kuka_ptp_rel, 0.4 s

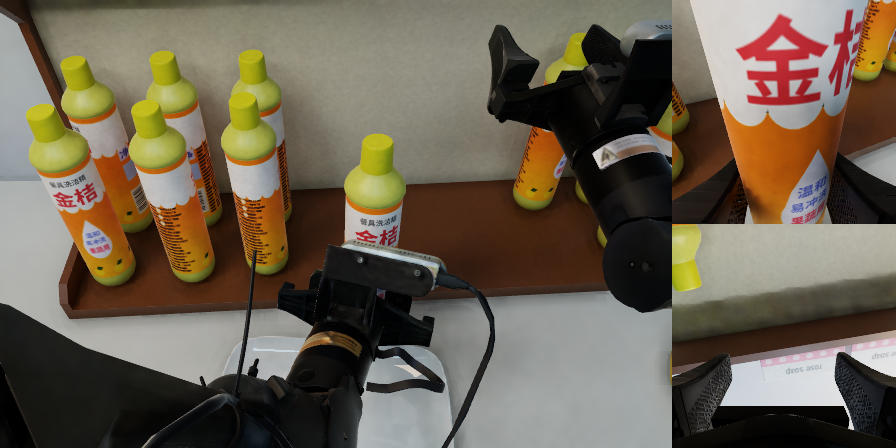R joints 23 97 -51 19 -54 -9, 467 -150 305, 97 15 18, -17 98 11, 82. L joints -52 114 -50 -47 -48 22, 379 1 98, 91 -26 -34, -28 -96 -3, 42. Camera 22 32 550, 69 0 -72, -1 -100 -1

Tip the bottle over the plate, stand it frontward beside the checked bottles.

R: PTP_REL {A1 -5.05, A2 -13.32, A3 8.53, A4 -43.30, A5 1.94, A6 30.52}
R: GRIP(83.7)
L: PTP_REL {A1 4.77, A2 -14.87, A3 9.19, A4 27.38, A5 9.92, A6 -12.83}
L: GRIP(0.0)
